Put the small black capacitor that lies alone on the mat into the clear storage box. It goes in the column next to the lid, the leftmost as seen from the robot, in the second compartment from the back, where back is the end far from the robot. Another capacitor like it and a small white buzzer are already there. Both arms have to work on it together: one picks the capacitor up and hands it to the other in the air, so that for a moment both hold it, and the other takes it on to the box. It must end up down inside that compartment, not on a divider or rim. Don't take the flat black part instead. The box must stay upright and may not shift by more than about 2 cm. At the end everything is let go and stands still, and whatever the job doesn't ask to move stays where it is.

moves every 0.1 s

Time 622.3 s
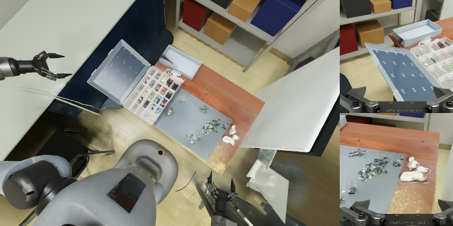C580 R564689207526558577594502466103e478643088 L380655338572559537548497412104e327626221

R503500511 L512501496497501499500
R506501523 L523501492495502498500
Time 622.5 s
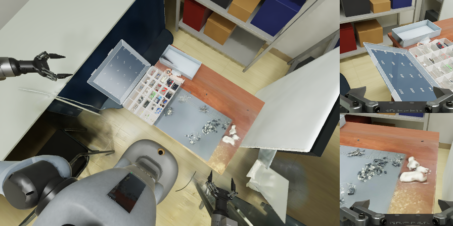C580 R565690209527558577594502466103e480645088 L382655337572559535547494412104e327625221

R503501529499501501486 L534501490493503498492e495481506
R499502527497503503486e536515504 L536502489492504498492e494476507
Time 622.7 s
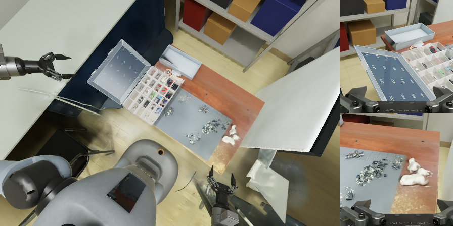C580 R566691214527560575593503463097e487649090 L389655335574559531546489412100e326622223

R496500528496504504489e568484486 L535505487492504499493
R493501525494504505485 L534505487492503498485
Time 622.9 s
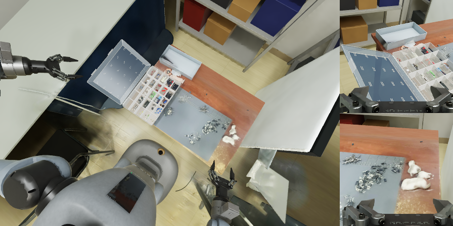C580 R566690219529561574591505460090e497648088 L394656334575560527544485411096e326620224

R489505520492504506487 L536504487492504497486e497482511
R489505518492504506491e586472508 L536503488492504497490e497478514
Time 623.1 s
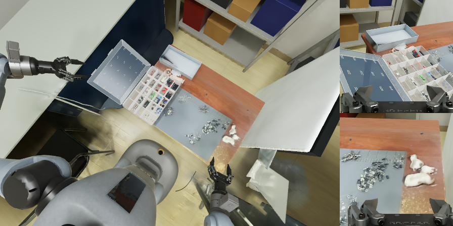C580 R565692222529567568589507456080e516640086 L401656332578559522541479412086e325617227

R488503519492505506485e575485521 L534507487492504499484
R488503519492505505487 L535507487492503498486
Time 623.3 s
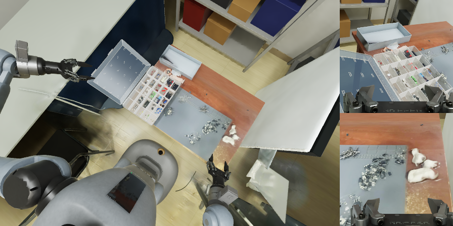C580 R562693226528574561586509450072e534637092 L410657329579559516539472412076e325614230

R488502520493505505491 L536506487492503498490
R488502520494506506485e544515540 L535505487492504498484e501481519
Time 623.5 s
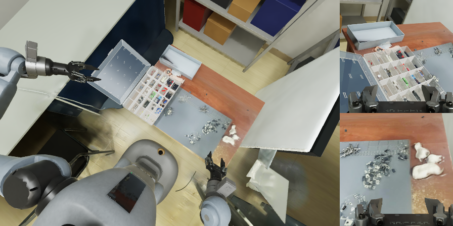C580 R559694230527578556583510445065e543641099 L417658327581558511536466413069e325613234

R488503520494506505487e538518544 L536504487492504497486e501477522
R489504519493506505491 L533508487492503498490
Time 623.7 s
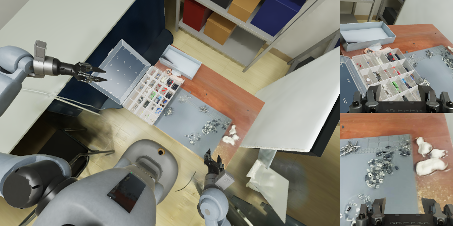C580 R557695233527582550580510441055e549645108 L424659325582557506534461414059e325609238

R487505519494506506485 L533508487492503498484
R486504520494506506487e519524548 L535508487492504498486
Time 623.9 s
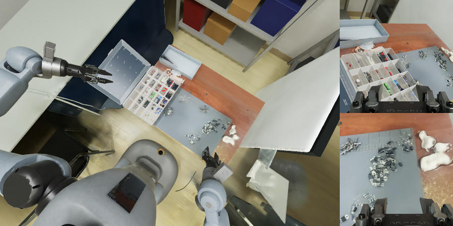C580 R554697236525586545577511437047e552652118 L431661323583556501531455416050e326607243

R486505518494506506491e522514548 L535506488492504498490e507486526
R488505517493506505486 L534507488492503498484e508484527
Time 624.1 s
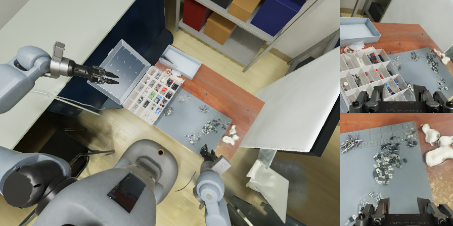C580 R552697239524588541574511434042e555654125 L436661321584554497529451418045e327606247

R485508516493507507487 L533510487492503498486
R492507513493507505491 L533509487492504498490
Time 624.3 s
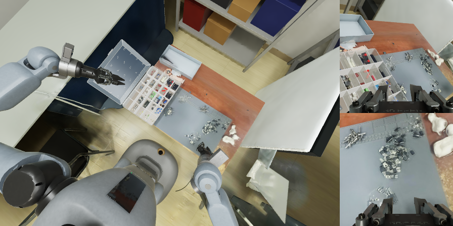C580 R546700243519592534569512428032e567646137 L445663318585552491526445421033e330604253

R492507512493507504478e537460546 L533509487492504498478
R490508511492507504480e530464547 L533509489492503498480
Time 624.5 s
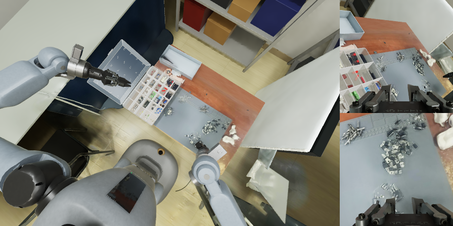C580 R544702244517595528564511424020e573640146 L452665316586550486522440423021e332603259

R492508512492506504485 L531510490493502498486
R490509512493506505500 L532511490493503498500
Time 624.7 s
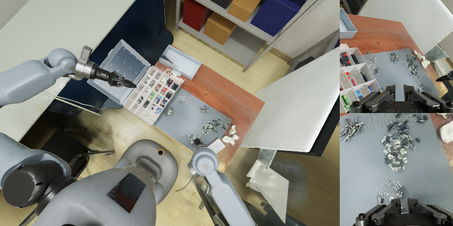C580 R542703246515596523562509422011e577635153 L457666314586548483520437425013e334603263

R489510509493507506500 L532512489492503498500
R489510509493507506500 L531511490492503498500
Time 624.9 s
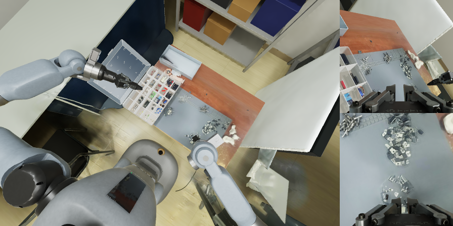C580 R538706248511598516556508418010e578633161 L466668312587545477517431429013e339602271

R491510508493507505500e504489529 L529511490492502498500
R493510506494506505500e503490524 L526511492493502498500
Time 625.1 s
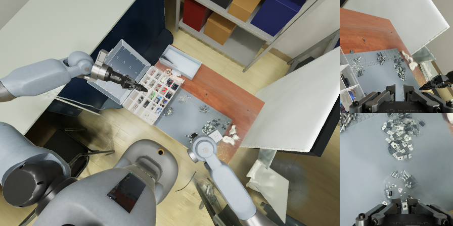C580 R536707249508599512553506415010e578632166 L471669310587542474515428432013e342602275

R495509505495505504500 L522510493495502499500
R496507503495505503500 L517508495496501499500
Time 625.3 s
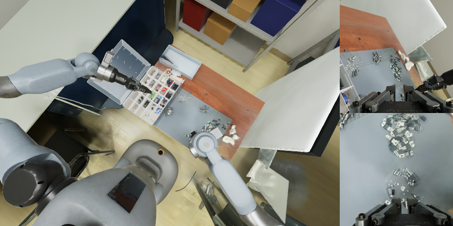C580 R535710250505600507549504413010e578631170 L476671308587540471512425435013e346602280

R496505502497503502500 L512506497497501500500
R497505502498502502500e503488510 L509506497497501500500
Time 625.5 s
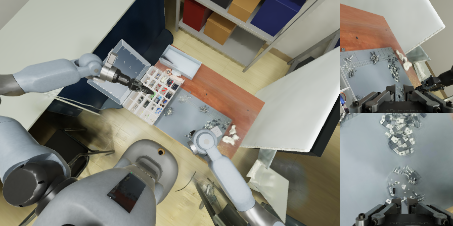C580 R534710250504600505548503412010e578632171 L478672308587539470512424436013e348603282

R496506501e504485510 L509504498
R499504502499501500500 L508504498498500500500
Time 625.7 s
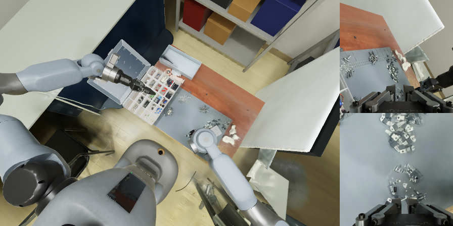C580 R533712251503600504546502412010e579628173 L481673307587538468511423437013e349603284

R497504501 L506503498498500500500
R497504501 L505504499498501500500
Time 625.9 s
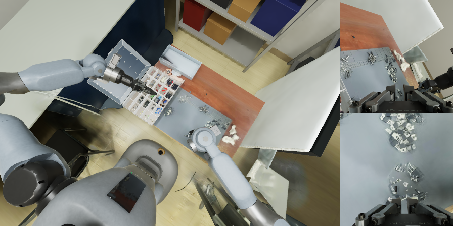C580 R533712251503600504546502411010e579628174 L482673306587538468511422438013e351603285

R497504501499501501500e501493506 L505504499
R497504500e502492507 L505503499498500499500
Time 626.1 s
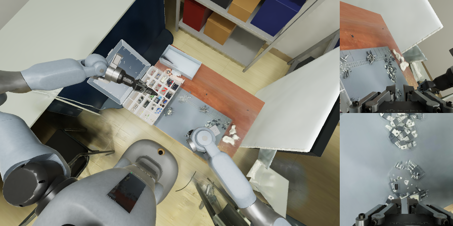C580 R532713251502600503546502411010e579627175 L483674306587537467510422439013e352603286

R500503502 L505503499
R499502501 L503503499e506495505
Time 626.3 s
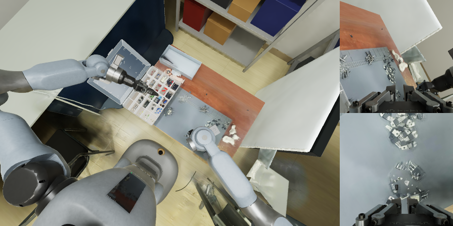C580 R532714251502600503545502411010e579626176 L484674306587536467510421440013e353603287

Le504494504
hold
